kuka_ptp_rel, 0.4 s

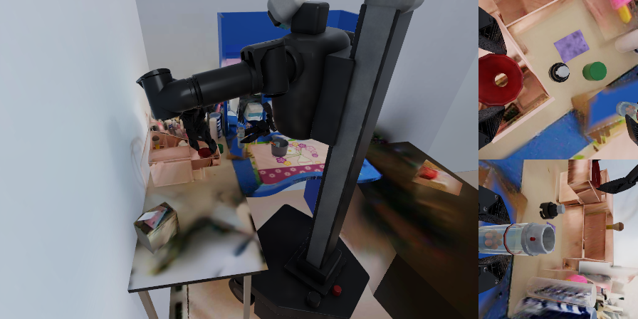R joints -10 -47 54 -82 -31 -21 22, 387 -91 47, 46 81 -35, 87 -49 0, 38. L joints -81 66 -101 -124 59 54 -13, 358 188 121, 11 -32 -94, -95 -32 0, 66. Camera -418 845 795, 54 -61 -58, -75 -66 0

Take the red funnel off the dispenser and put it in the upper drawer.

R: GRIP(0.0)
L: GRIP(81.1)
